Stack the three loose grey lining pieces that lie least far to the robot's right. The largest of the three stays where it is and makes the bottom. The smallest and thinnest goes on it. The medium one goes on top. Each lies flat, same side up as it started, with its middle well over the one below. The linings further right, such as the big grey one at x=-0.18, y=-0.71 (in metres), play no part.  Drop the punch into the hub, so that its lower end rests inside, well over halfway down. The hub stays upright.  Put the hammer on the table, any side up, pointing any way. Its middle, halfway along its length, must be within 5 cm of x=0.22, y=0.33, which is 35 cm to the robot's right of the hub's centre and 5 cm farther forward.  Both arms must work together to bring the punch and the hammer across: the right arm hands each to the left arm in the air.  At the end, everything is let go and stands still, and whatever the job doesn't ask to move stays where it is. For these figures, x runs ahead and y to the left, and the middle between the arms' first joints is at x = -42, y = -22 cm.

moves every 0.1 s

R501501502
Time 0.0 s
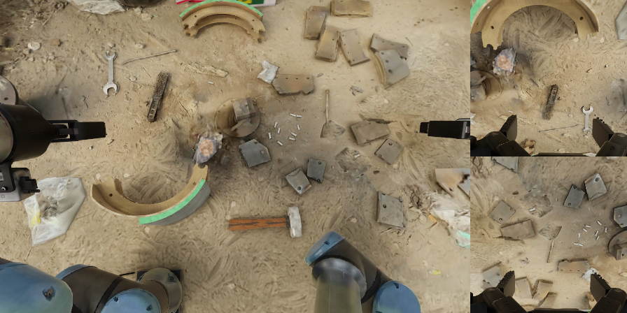C572 R604601300498589546400499497087 L426601297500589546400501498088

R505503509498500501500
R510507519496501502500
R515512530494502503500
R518518540493502503500
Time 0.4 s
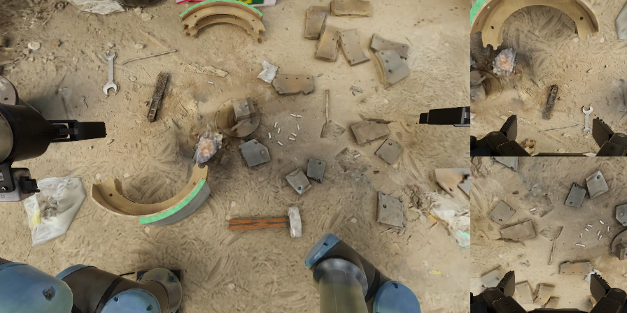C572 R608604307496591542400496499087 L426601297500589546400501498088

R519526550491502504500
R518536558490503504500
R514546565489503503500
R509557570488503502500
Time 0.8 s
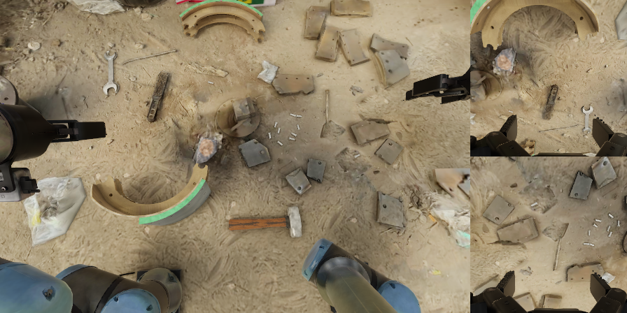C572 R613618329493595530400492503087 L426601297500589546400501498088

R502567573487503501500
R495577572488503500500
R488584568488503499500
R482589562489503498500
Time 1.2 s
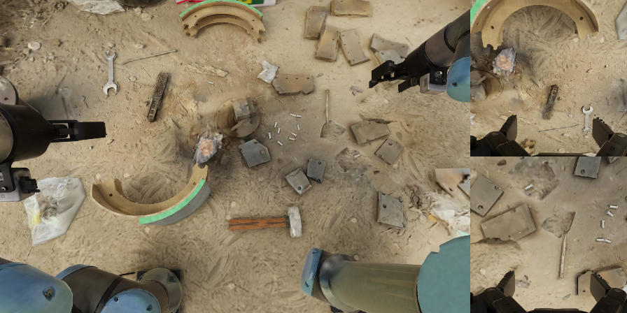C572 R611647354494599515401493508087 L426601297500589546400501498088

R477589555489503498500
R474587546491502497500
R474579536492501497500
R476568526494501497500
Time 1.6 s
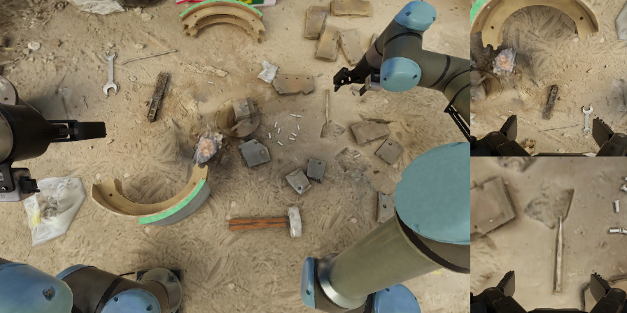C572 R602677370498600503401498511087 L426601297500589546400501498088

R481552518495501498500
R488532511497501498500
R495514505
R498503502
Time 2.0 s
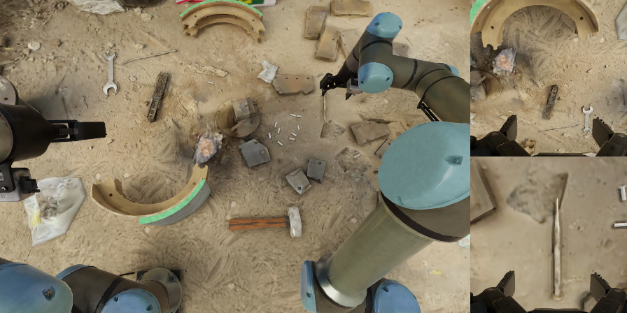C572 R598688374500600499401500512087 L426601297500589546400501498088

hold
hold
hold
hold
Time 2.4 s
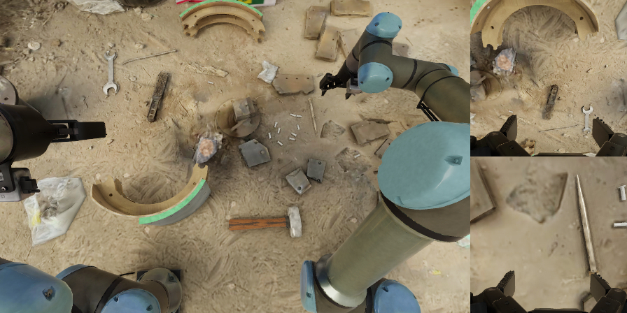C572 R598688374500600499401500512087 L426601297500589546400501498088

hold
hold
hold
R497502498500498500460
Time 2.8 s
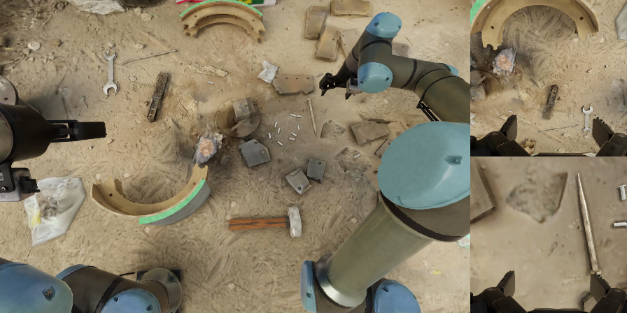C572 R598688374500600500401500512087 L426601297500589546400501498088

R493504495500497500460
R489506492500496500460
R488505491500496500473
R488504492500495500489
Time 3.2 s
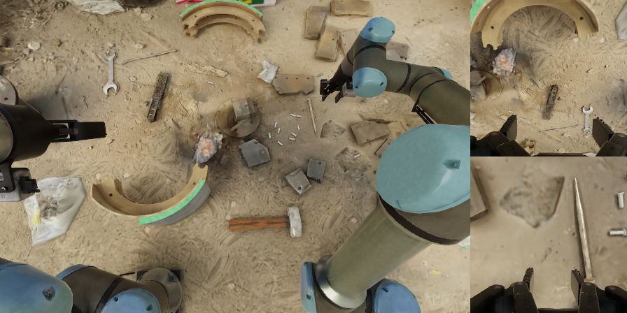C572 R594691372500600499400500507045 L426601297500589546400501498088

R488504492500495500500
R488504492501496500500
R488504491501496500500
R488504491500496500500
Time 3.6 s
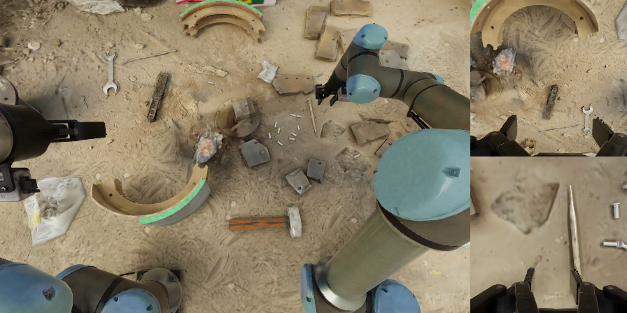C572 R590692369500600500400500502044 L426601297500589546400501498088

R487505491500495500500
R487505492500495500500
R488505491500495500500
R489505492500496500500
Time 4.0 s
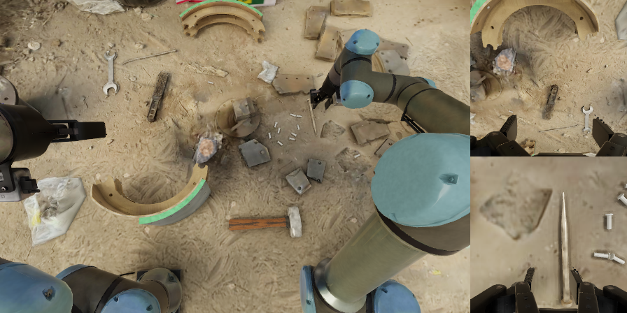C572 R585695366500600500400500496044 L426601297500589546400501498088

R489506492500496500500
R490508493500497500500
R491510493500497500500
R493512494
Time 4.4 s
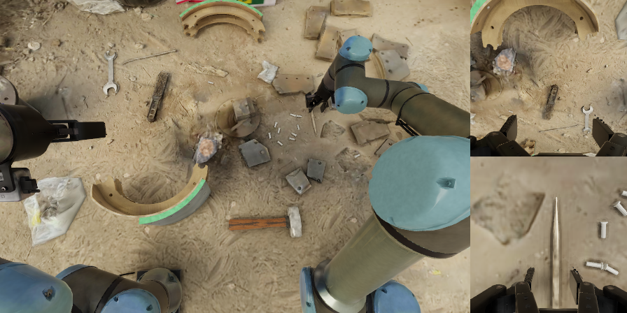C572 R582697364500600500400500492044 L426601297500589546400501498088

R494515495500498500500
R497515497
R499514498
R500510499
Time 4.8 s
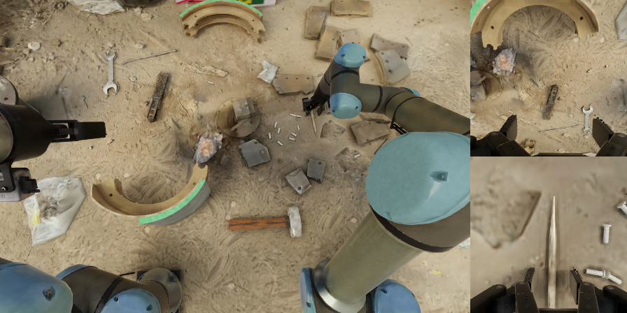C572 R581702363500600500400500491044 L426601297500589546400501498088

R500508499
R500504499499499500460
R500502498499499500460
R500500498499500500460
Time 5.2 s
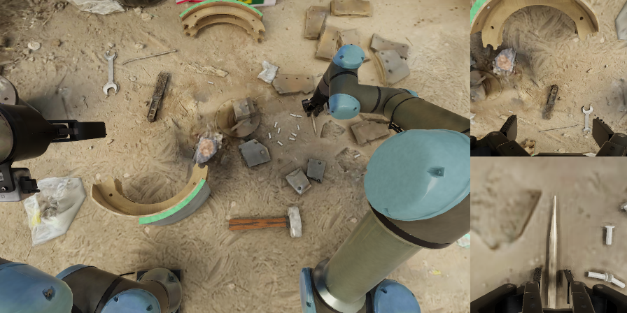C572 R581704363500600500401500490020 L426601297500589546400501498088

R500500499500500501473
R500500499500500501488
R500500499500500500488
R500499499500500500488
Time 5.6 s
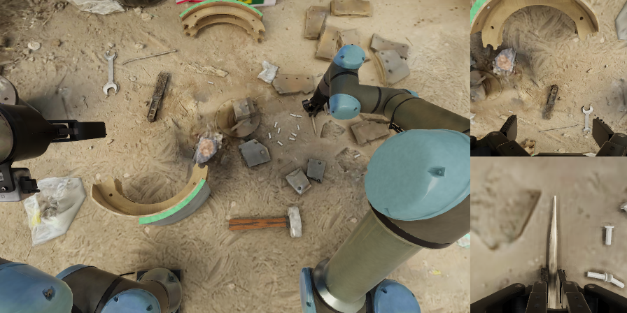C572 R581704363500600500400500490013 L426601297500589546400501498088

hold
R500495500
R501492500
R500487501
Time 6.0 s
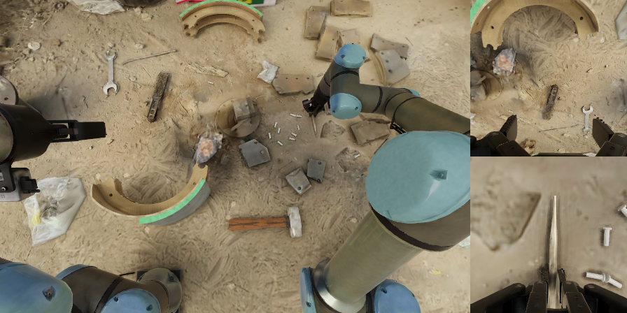C572 R581702362500600499401500490013 L426601297500589546400501498088

R500485501
R498485500
R496486498
R494486497
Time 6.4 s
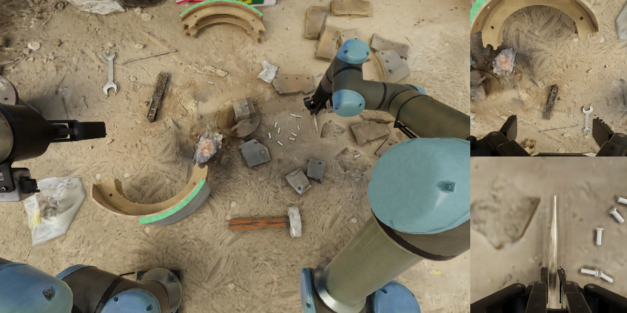C572 R580697362500600500401500490013 L426601297500589546400501498088

R493486497
R493487496
R493488496
R495492497
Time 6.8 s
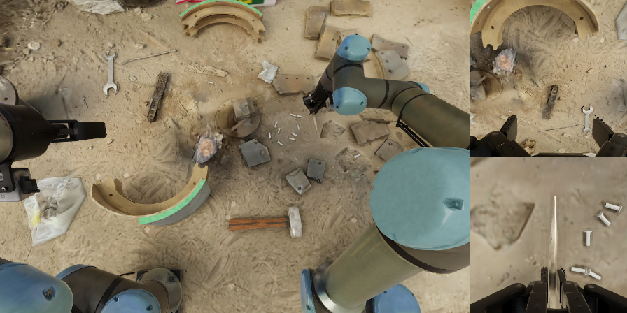C572 R578693361500600500401500490013 L426601297500589546400501498088

R498497499
R499500500
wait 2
R493493499502499501490
R475477497507495504490
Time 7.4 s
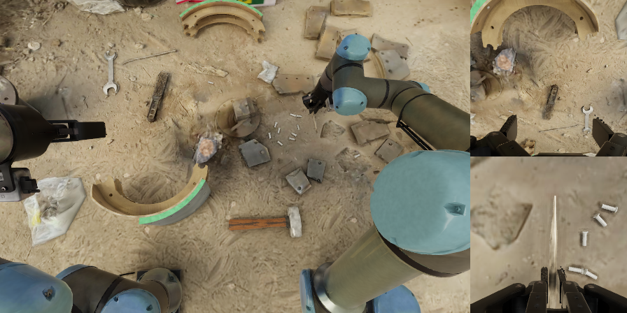C572 R576691360499600501401499489013 L426601297500589546400501498088

R450453491514489508490
R426430482520482512490
R409414468525477515490
R400404453528473516490
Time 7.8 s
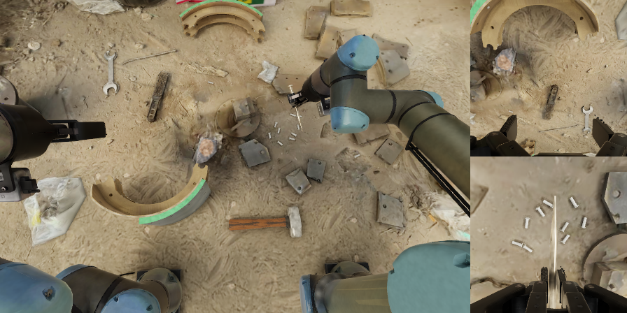C572 R549666352480595524407490465013 L426601297500589546400501498088

R398402436530470516490
R404405424530469516490
R416416416529471515490
R432430419526474512490
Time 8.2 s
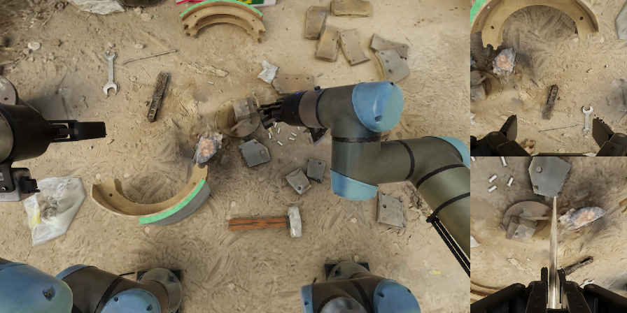C572 R516633324450575543429493430013 L426601297500589546400501498088

R450448431521479509490
R470468454513486506490
R487487479505494503490
R497497495
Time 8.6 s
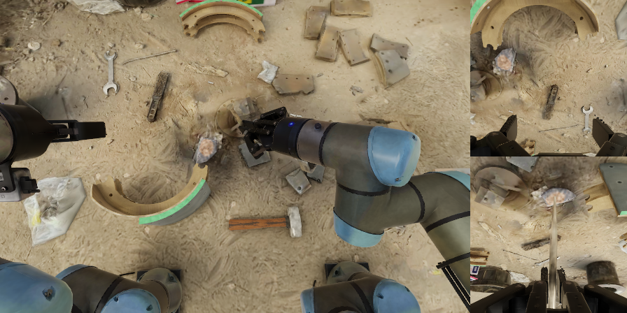C572 R506622309438564545441500419013 L426601297500589546400501498088

hold
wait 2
L505500502498502500500
L520501506493508498500
L542502512485517496500
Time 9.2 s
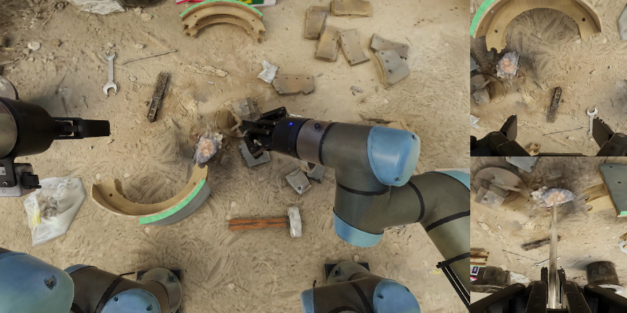C572 R505622309438564545441500419013 L430601298504591541400502504088

L563503517478525493500
L577503521474530489500
L586501523472531485500
L590500525472530481500
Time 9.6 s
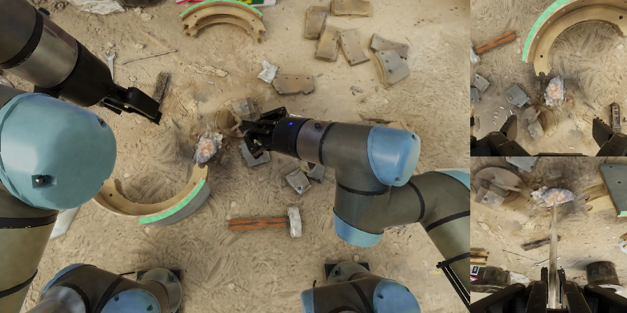C572 R505622309438564545441500419013 L458602306527596504409524535088

L589498526474527479500
L583498527477523478500
L571498526481518479500
L555499523485512483500
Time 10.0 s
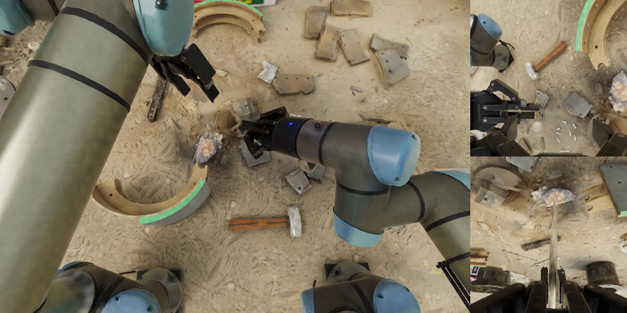C572 R506622309438564545441500419013 L486601315548582468432557546088

L534500516491506489500
L516500508496502495500
L504501502
hold
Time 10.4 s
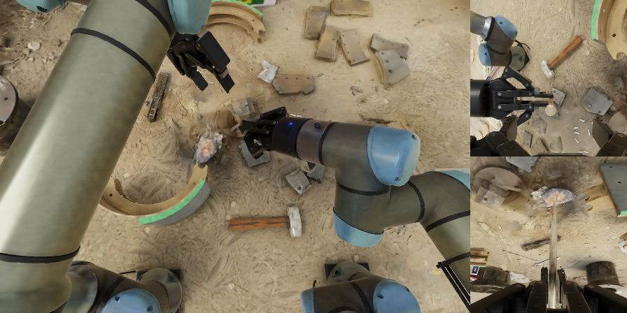C572 R506622309438564545441500419013 L493601318552577462438564545088

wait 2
L506507496
L517523488
L526537478
L523534478
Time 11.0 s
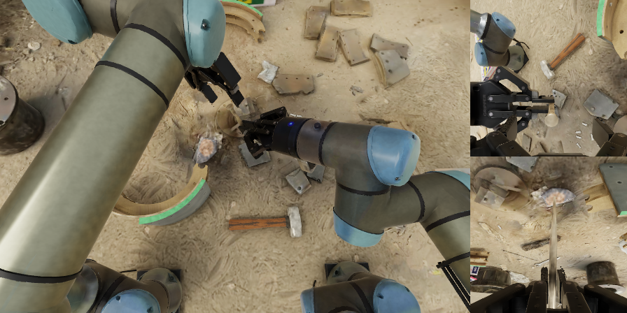C572 R506622309438564545441500419013 L499610314552576462438564545088

L513518487
L504504496
hold
hold
hold
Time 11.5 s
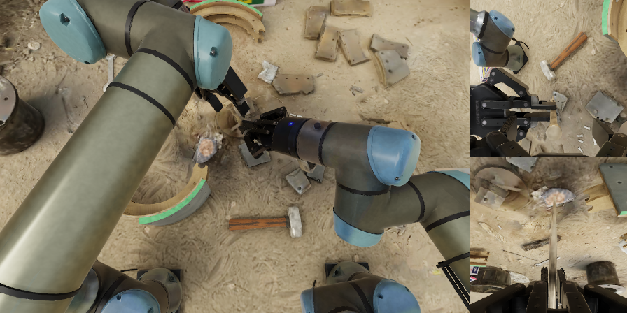C572 R506622309438564545441500419013 L501613312552576462438564545088

L500499500500500500460
L500499500500500500460
L500499500500500500460
L500499500500500500460
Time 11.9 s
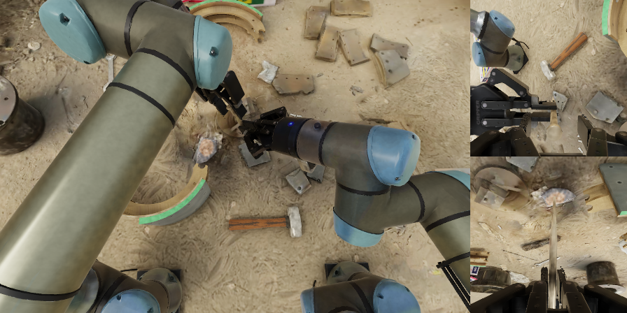C572 R506622309438564545441500419013 L501612312552576462438564545053

L500499500500500500460
L500499500500500500460
L500499500500500500461
L500499500500500500476
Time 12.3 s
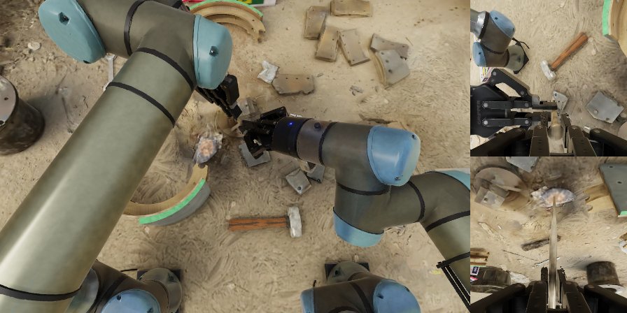C572 R506622309438564545441500419013 L501612312552576462438564545018

L500500500500500500483
L500500500500500500483
L500500500500500500483
hold
R500500500500500500540
R500500500500500500540
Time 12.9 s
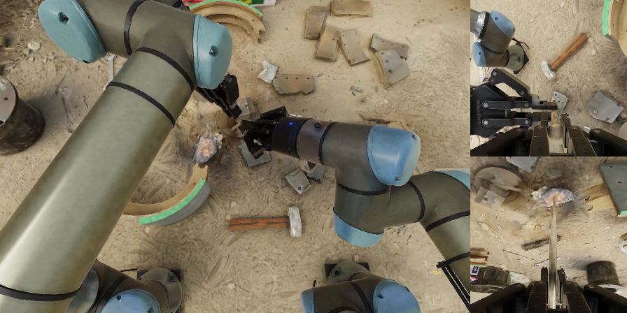C572 R506622309438564545441500419018 L501612312552576462438564545018

R500500500500500500540
R500500500500500500532
R502497498500500500519
R505493496500500500507
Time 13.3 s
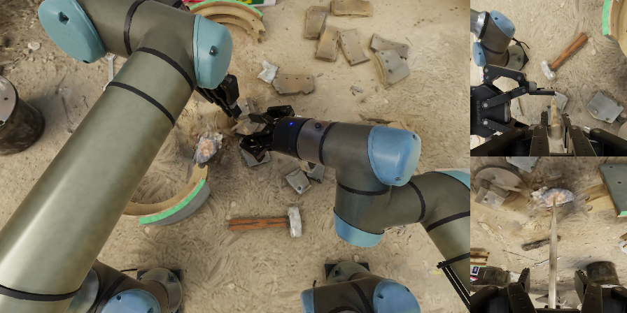C572 R506621309438564545441500419056 L501612312552576462438564545018

R507490494
R508488494
R508488494
R508488494
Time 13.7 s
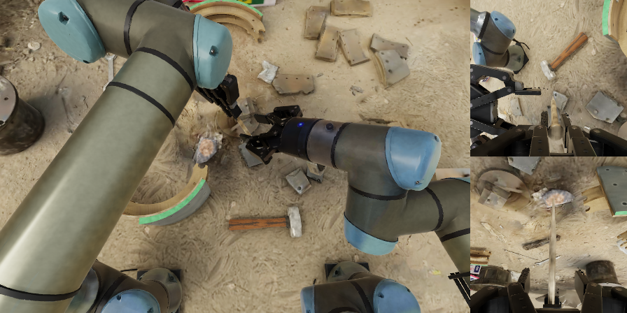C572 R509618307438565545441500419056 L501612312552576462438564545018

R507488494
R507488494
R505492496
R502496498
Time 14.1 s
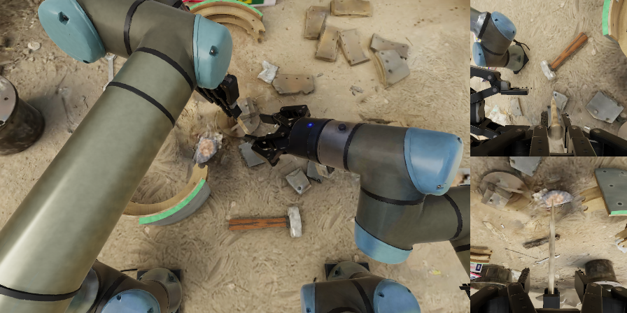C572 R511614305438564545441500419056 L501612312552576462438564545018

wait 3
L495500507501499501490
L479501525502494503490
L452503551505487507490
L421506575506480510490
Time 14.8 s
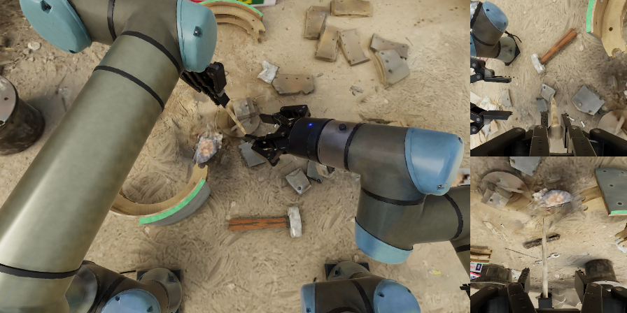C572 R511614305438564545441500419056 L490612323551581470431559541018

L390507590508474514490
L359508595508469516490
L400505560506478511490
L381505554505476512490
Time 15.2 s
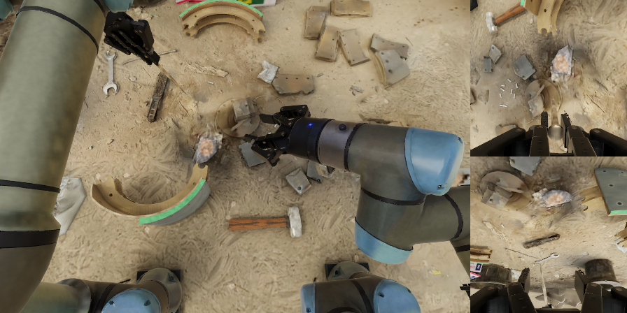C572 R511614305438564545441500419056 L448615351543590493412543520018

L347504550505470515490
L363503543504474513490
L355503525504473514490
L331503510504469516490
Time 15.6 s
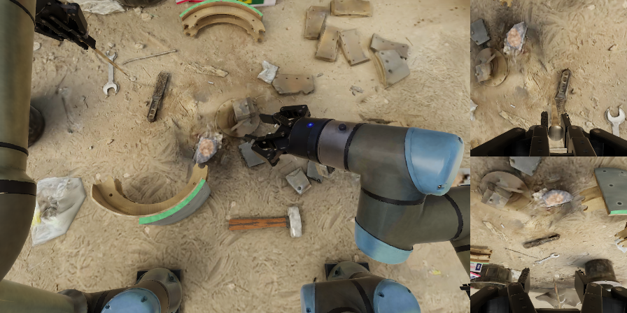C572 R511614305438564545441500419056 L396615364525596511404527490018

L348502507503472514490
L356501488502474512490
L347500471501472513490
L364500472501475511490
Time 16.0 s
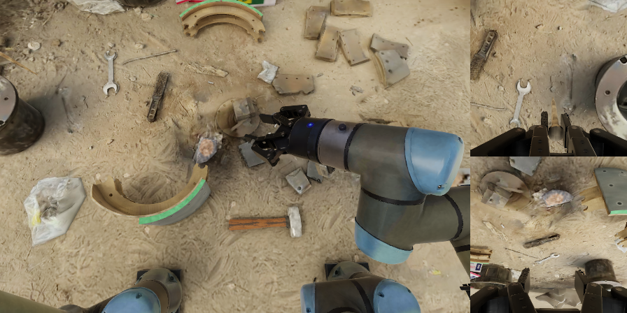C572 R511614305438564545441500419056 L337615359502598519411511455018

L385500464501478510490
L394499458501480509490
L378498447500476511490
L427499464500485507490
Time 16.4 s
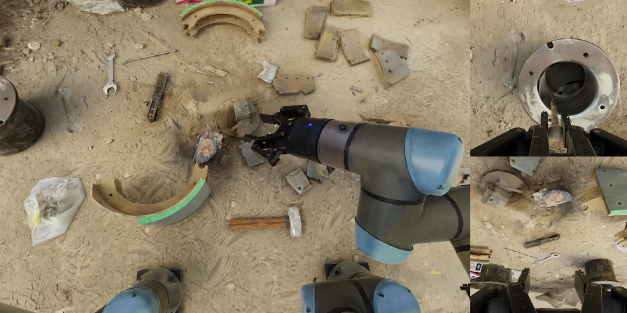C572 R511614305438564545441500419056 L299614343486597518425501434018

L468501484500493503490
L492502496
hold
L499502499
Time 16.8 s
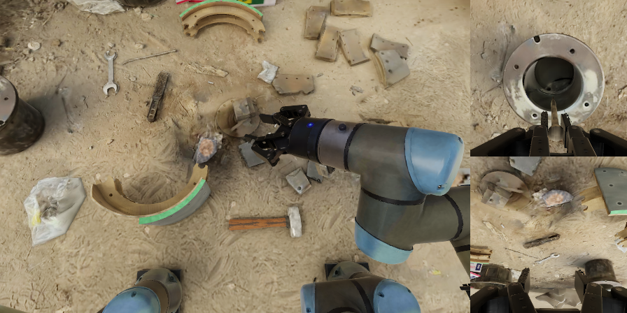C572 R511614305438564545441500419056 L295614341483597518428500431018

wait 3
R499510497499499497500
R498537487496496491500
R497575470492490481500
R501607450489484472500
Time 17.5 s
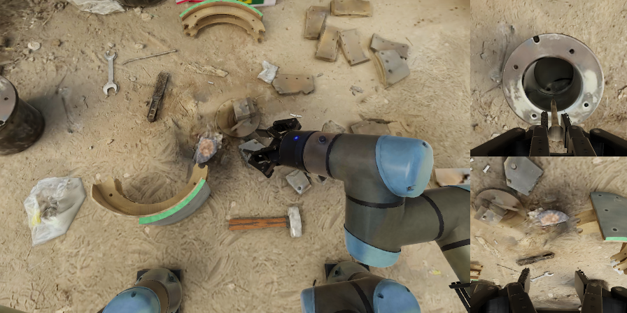C572 R510631298445576536448503415056 L294615341483597518428500431018

R508622432487477465500
R521623418487472462500
R532611413487468461500
R540591418489469465500
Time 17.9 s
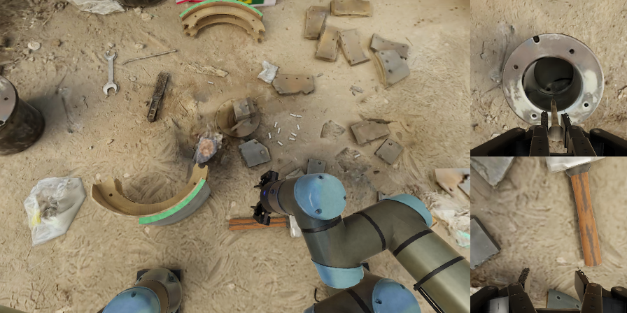C572 R519673270479597509483506402056 L294615341483597518428500431018

R539566434491473471500
R529540458494482482500
R514517481497491492500
R504505495499498498500
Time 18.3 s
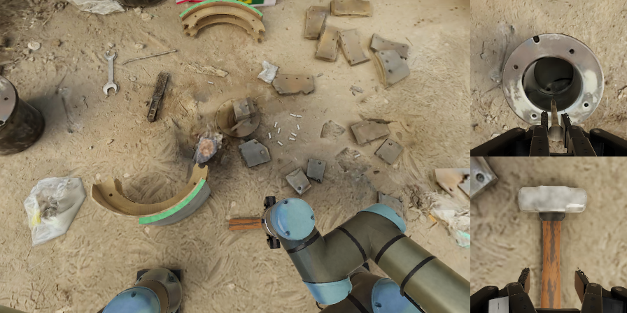C572 R527686256499600500505500400056 L294615341483597518428500431018

R501501499
hold
hold
hold
R501505500 L500505500
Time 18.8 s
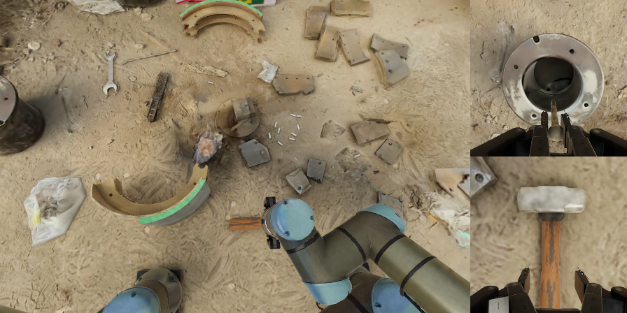C572 R528686255500600500505500400056 L294615341483597518428500431018

R500510500 L500510500
R500515500 L500515499
R500516500 L500514499
R500516499 L500514499
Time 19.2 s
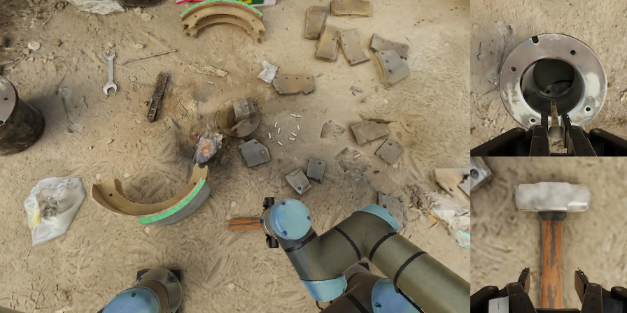C572 R527691256500600500505500400056 L294620341484597517428500431018

R500515499 L500514499
R500515499 L501514499
R500516500 L501514499
R500516500 L501514499
